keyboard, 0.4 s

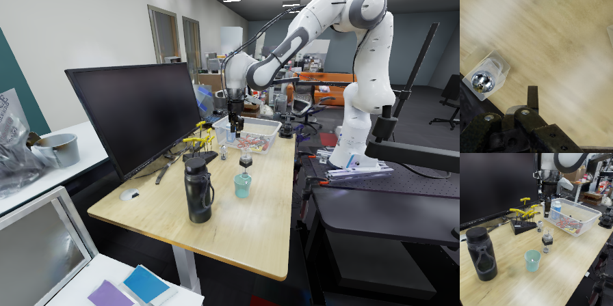R 27 338 835, 0 100 2, 34 2 -94, 62. Camera 531, 0 47 88, 100 0 0

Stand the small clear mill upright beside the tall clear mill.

> a18 f7 w28 e16 x1
